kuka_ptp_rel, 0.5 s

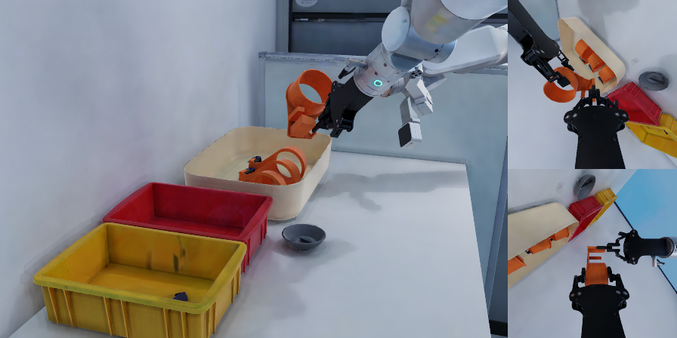R joints 49 68 -66 -91 -76 -11 -29, 529 -188 213, 61 78 -16, -54 56 63, 53. L joints -111 16 120 -96 -10 20 -21, 517 -105 202, 57 -50 -65, -24 66 -72, 8. Camera 339 814 453, 30 -89 -35, -95 -32 0

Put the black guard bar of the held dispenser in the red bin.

R: PTP_REL {A1 -0.01, A2 0.12, A3 0.00, A4 -0.14, A5 0.07, A6 0.04, A7 0.37}
R: GRIP(12.2)
L: PTP_REL {A1 -3.57, A2 4.09, A3 -0.58, A4 -6.06, A5 -0.75, A6 1.11, A7 -1.45}
L: GRIP(0.0)
